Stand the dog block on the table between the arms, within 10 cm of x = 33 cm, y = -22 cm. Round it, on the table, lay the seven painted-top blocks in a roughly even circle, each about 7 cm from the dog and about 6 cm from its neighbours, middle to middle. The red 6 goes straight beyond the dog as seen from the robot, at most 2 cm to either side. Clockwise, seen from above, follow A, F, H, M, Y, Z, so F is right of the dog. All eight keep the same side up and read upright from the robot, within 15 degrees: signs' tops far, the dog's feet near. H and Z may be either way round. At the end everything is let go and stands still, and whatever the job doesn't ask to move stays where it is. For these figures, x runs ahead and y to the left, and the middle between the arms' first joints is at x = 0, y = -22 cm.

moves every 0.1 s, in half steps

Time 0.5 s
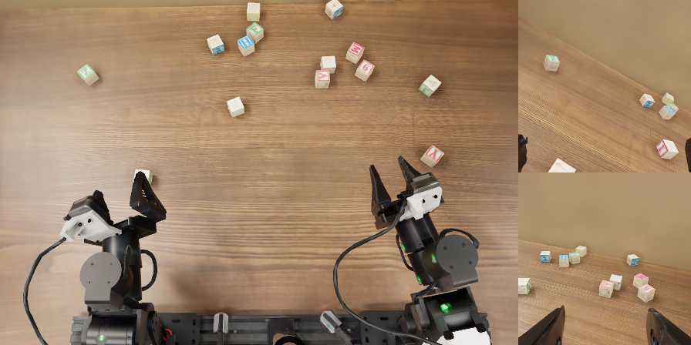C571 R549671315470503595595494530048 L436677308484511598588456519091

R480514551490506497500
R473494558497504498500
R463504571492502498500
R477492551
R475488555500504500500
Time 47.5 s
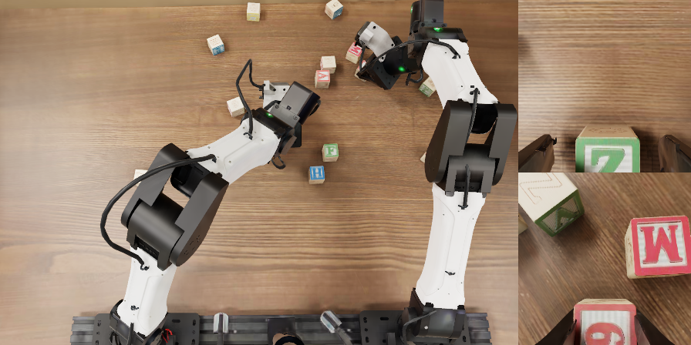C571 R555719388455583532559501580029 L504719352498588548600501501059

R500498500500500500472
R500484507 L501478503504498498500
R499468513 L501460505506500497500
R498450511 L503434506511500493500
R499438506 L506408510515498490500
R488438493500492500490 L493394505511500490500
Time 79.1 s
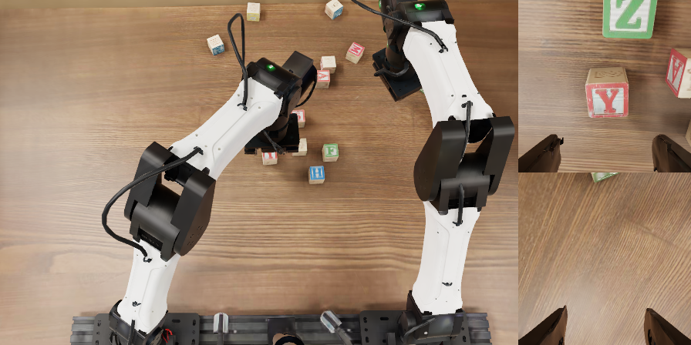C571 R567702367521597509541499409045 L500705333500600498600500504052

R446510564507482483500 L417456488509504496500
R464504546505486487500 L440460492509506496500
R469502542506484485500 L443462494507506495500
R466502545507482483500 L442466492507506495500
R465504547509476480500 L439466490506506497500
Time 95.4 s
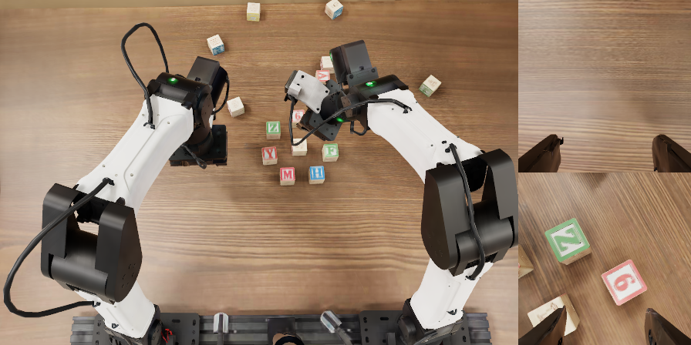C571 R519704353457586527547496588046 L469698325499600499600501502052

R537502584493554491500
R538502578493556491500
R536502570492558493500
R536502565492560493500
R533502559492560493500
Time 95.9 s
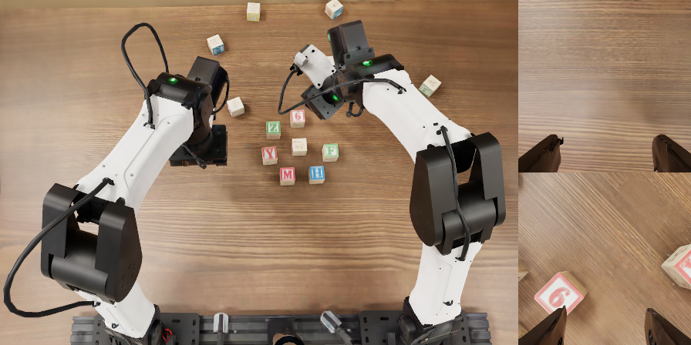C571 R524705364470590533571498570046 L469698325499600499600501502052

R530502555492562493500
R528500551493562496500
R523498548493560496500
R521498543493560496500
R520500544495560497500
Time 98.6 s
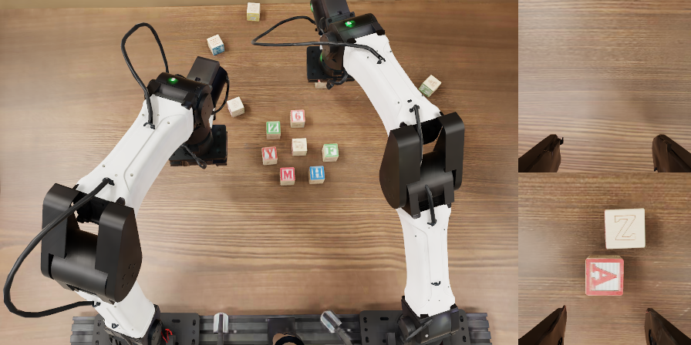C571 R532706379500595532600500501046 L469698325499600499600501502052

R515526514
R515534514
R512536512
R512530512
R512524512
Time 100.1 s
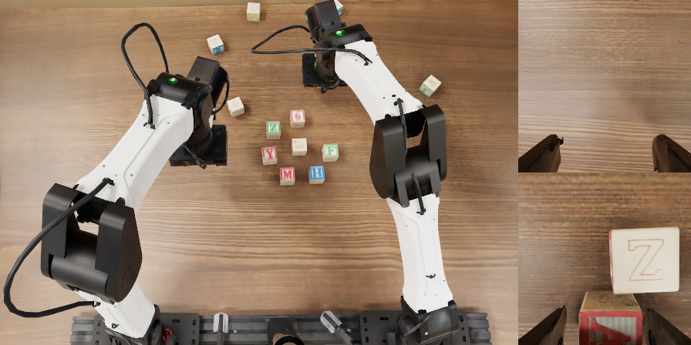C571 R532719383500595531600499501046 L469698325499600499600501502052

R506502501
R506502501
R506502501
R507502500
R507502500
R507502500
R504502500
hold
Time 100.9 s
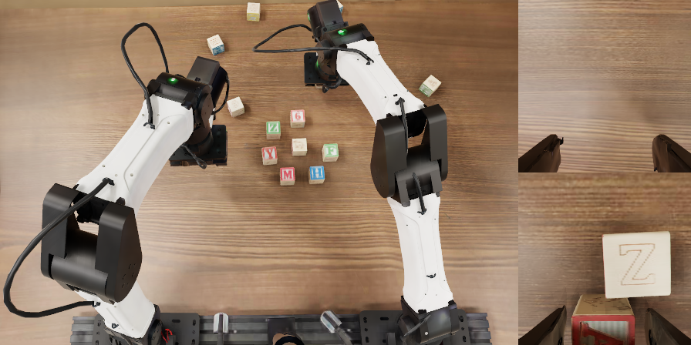C571 R533719384500595531600500500046 L469698325499600499600501502052

hold
hold
hold
R500500500500498500460
R500500500500498500460
R501500498500498500472
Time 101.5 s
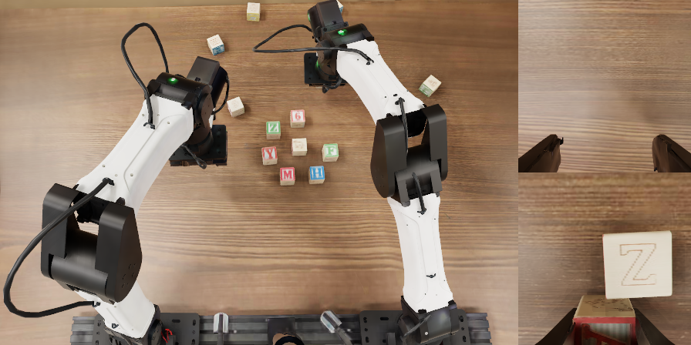C571 R533719384500595531600500500029 L469698325499600499600501502052

R501500498500498500472
R501500498501498498472
R500482507
R497466512
R495442516
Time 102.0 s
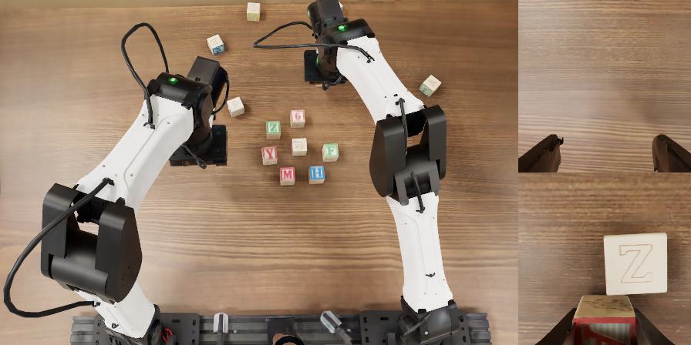C571 R532716384500595530600500500029 L469698325499600499600501502052

R495430513503494502490
R496440500503478502490
R496454491502462501490
R497462473501450498490
R495458460503444499490
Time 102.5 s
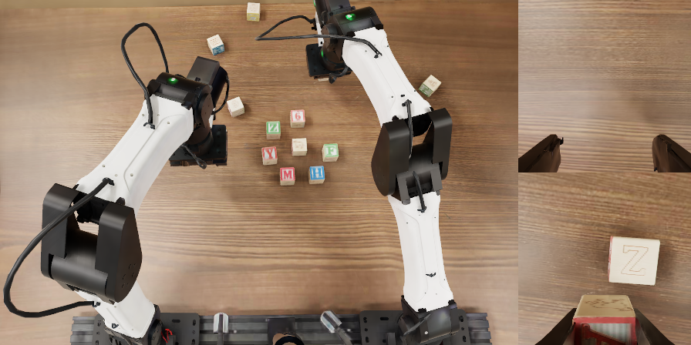C571 R533711383496596528599500516029 L469698325499600499600501502052

R492448454506442501490
R489442452508440502490
R488446445507438504490
R489456440505438503490
R489464436505438503490
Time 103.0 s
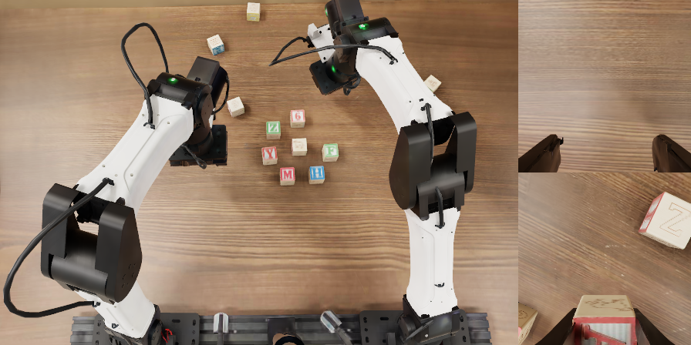C571 R532708373485596524587501549029 L469698325499600499600501502052

R488468437507438504490
R489468440507438504490
R488470445507438504490
R490474450509438505490
R490476450507438504490
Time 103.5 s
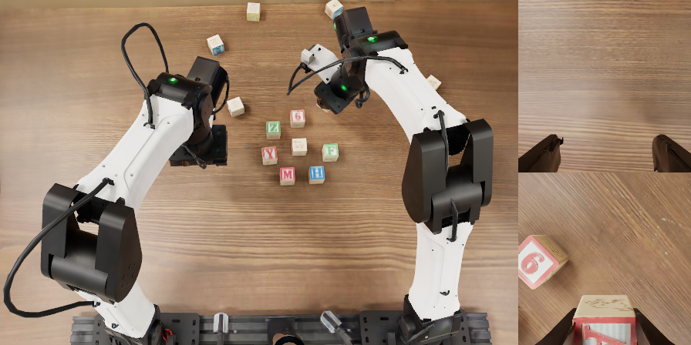C571 R531708362476596516564503577029 L469698325499600499600501502052

R491480453507438504490
R492480454507438504490
R493484457506438506490
R493486461506438506490
R492490465506438506490
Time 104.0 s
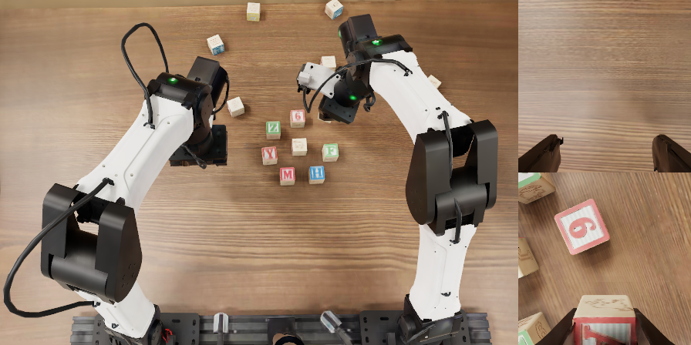C571 R531709357471595508537504593029 L469698325499600499600501502052

R491496467506438506490
R492500474504438505490
R492506482504438505490
R491516492504454505490
R491522495504472505490
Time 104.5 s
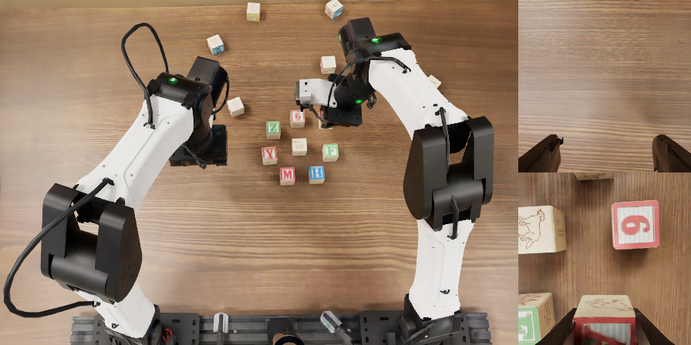C571 R530711352469595498501503600029 L469698325499600499600501502052

R493522496502484504490
R494524494500492504490
R495532488498494503490
R497536482494496503490
R499534478492496502490
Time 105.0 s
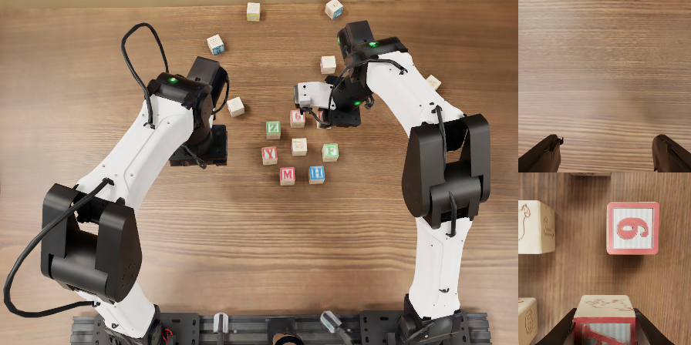C571 R530714354468595500497499600029 L469698325499600499600501502052

R498532480494498503490
R497530482494498503490
R498530480494498503490
R498524480494498503490
R498520480492498502490
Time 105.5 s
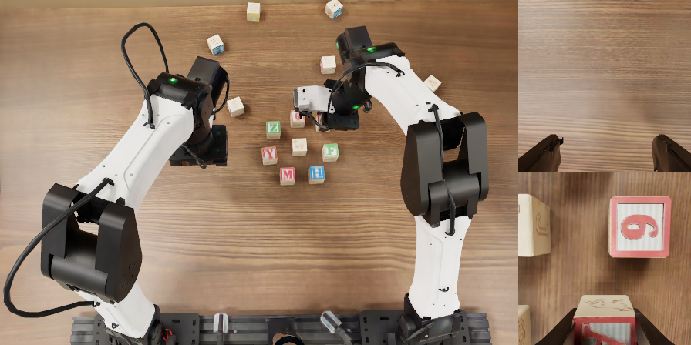C571 R530717354468595500496499600029 L469698325499600499600501502052

R498516483492498502490
R498514483494498503490
R497510485
R497508485
R498506487
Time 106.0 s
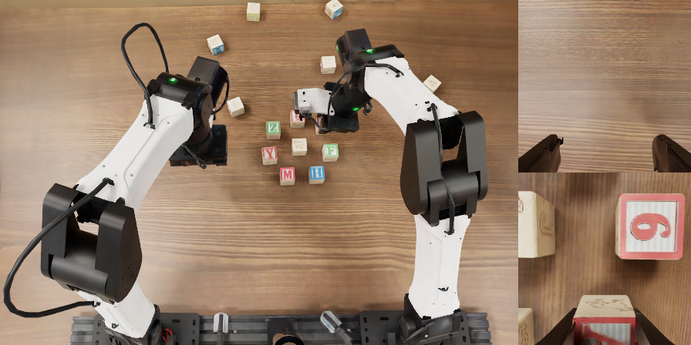C571 R529718352467594498496501600029 L469698325499600499600501502052

R499504490
R500502493
R500502496
hold
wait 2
R500498500501500498518
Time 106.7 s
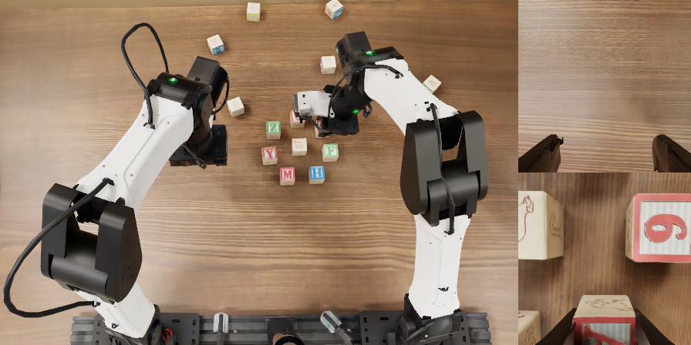C571 R529719351467594496496503600030 L469698325499600499600501502052

R500498500501500498518
R499498502501500498515
hold
R501496503
R501496503
R500480504504500500500
R499462506509500501500
R499440509513500501500
R497416512519500504500
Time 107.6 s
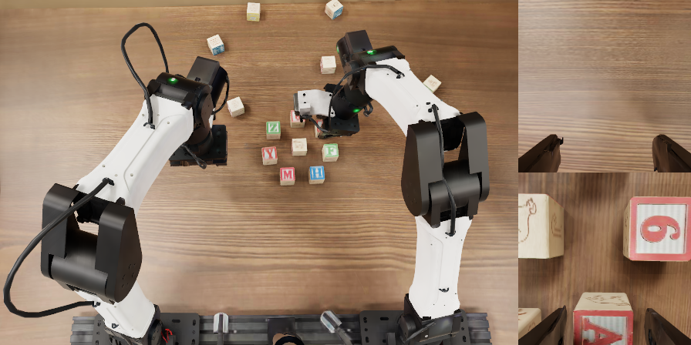C571 R529716352466594498496500600046 L469698325499600499600501502052

R507406509517500503500
R517408498511500502500
R538426487507500500500
R552436486509500501500
R565446476509500501500
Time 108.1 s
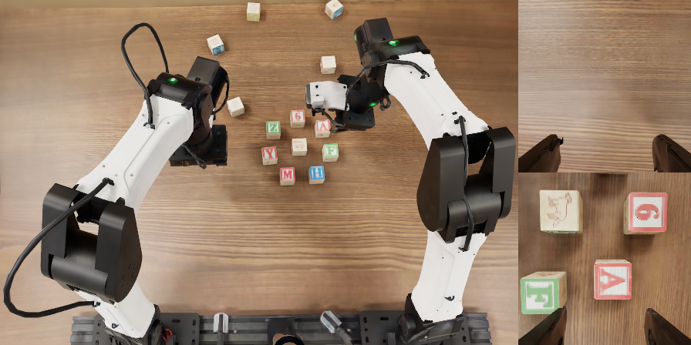C571 R535704349466594502497497600046 L469698325499600499600501502052

R573462459
R556474463
R552480463
R551480460502494501500
R555480458
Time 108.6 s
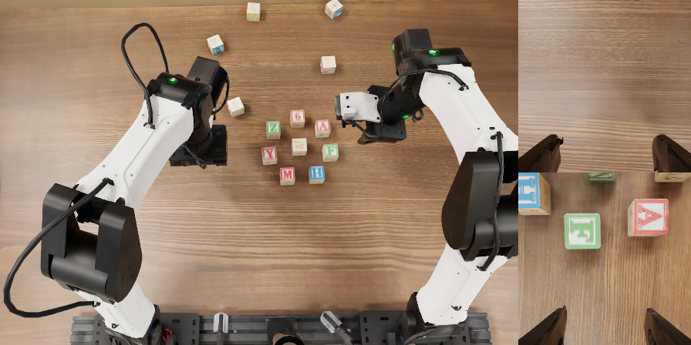C571 R548702341467594501498498600046 L469698325499600499600501502052

R553478464
R544480468503496502500
R538480471
R531484474501496503500
R526484476
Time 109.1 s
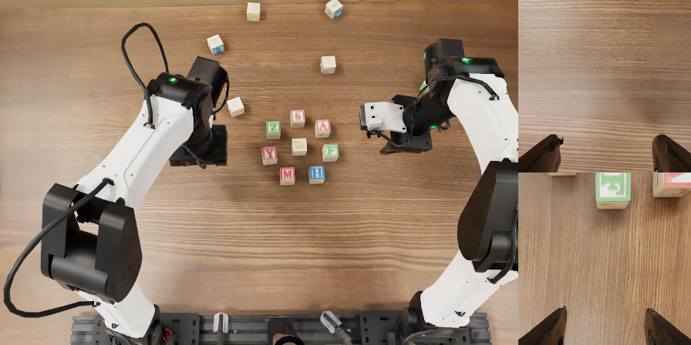C571 R558701335467594500497499600046 L469698325499600499600501502052

R524484479
R521484480502496501500
R520484482
R520484482500496500500
R518486481
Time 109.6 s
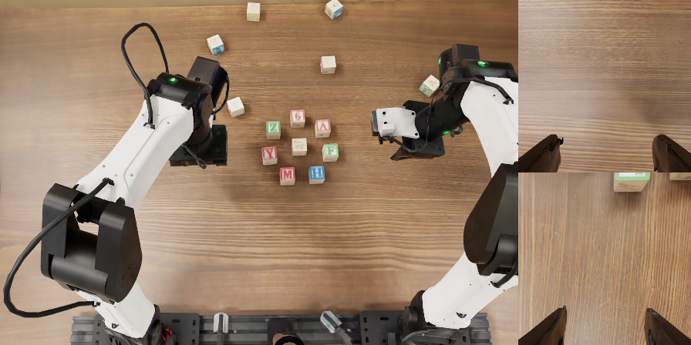C571 R562700332467594498496501600046 L469698325499600499600501502052

R518486485
R517486487
R515486486
R516488484500498500500
R516488484
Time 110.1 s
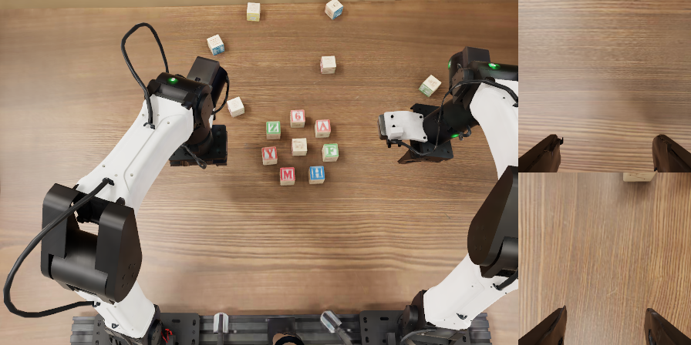C571 R565700330466594497496502600046 L469698325499600499600501502052

R513488489
R507488492
R503488495
R503488495
R503488495
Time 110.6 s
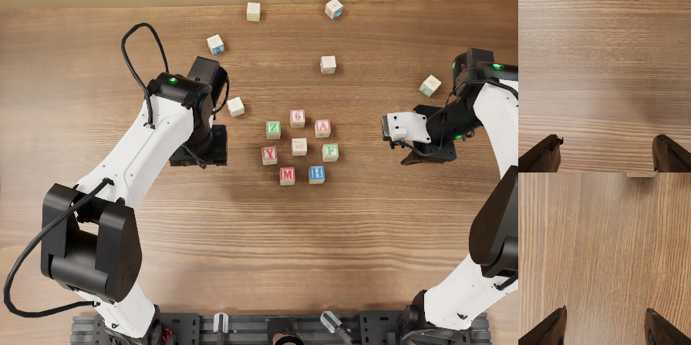C571 R566699329466594497495502600046 L469698325499600499600501502052

R503488495
R502490497
R502496497
hold
hold
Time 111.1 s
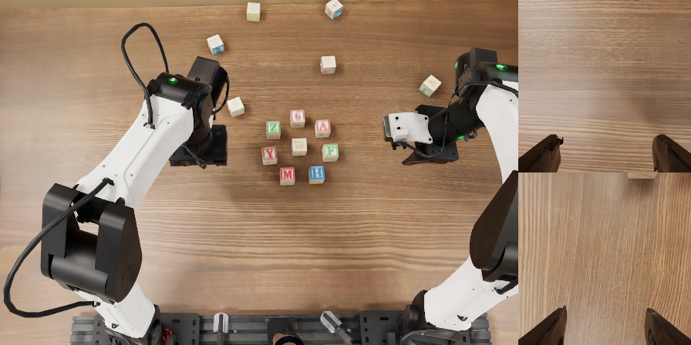C571 R567698329466594498495501600046 L469698325499600499600501502052

hold
hold
hold
hold
hold
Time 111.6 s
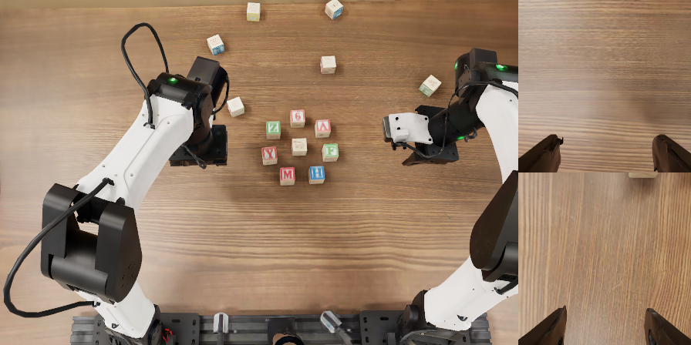C571 R567698328466594497495501600046 L469698325499600499600501502052

hold
hold
hold
hold
hold
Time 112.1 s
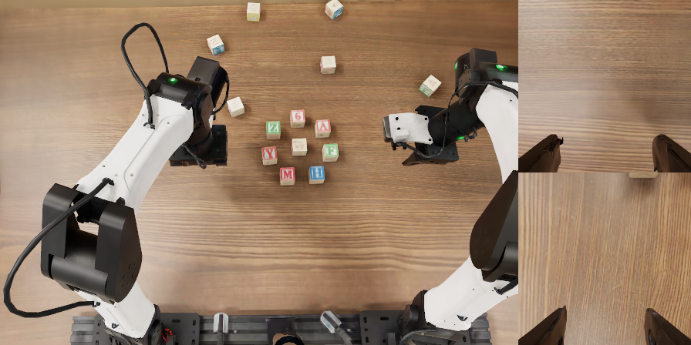C571 R567698328466594497495501600046 L469698325499600499600501502052

hold
hold
hold
hold
hold
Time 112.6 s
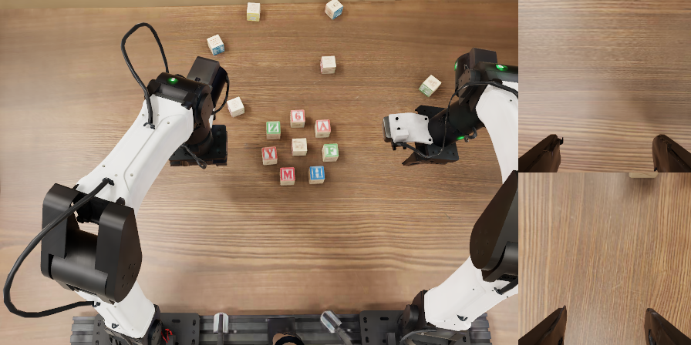C571 R567698328466594497495501600046 L469698325499600499600501502052

done
